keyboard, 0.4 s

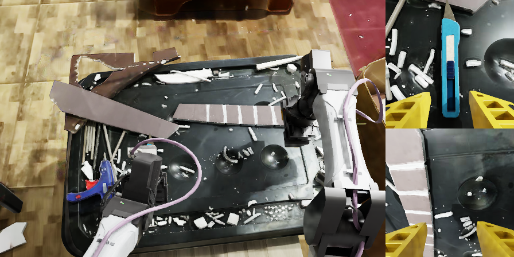R 223 771 376, -11 99 11, 1 11 -99, 52. L -124 823 263, -4 82 57, 100 1 4, 41. Camera 866, -1 90 44, 100 2 0

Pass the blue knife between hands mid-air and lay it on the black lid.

R> x1 L> f9
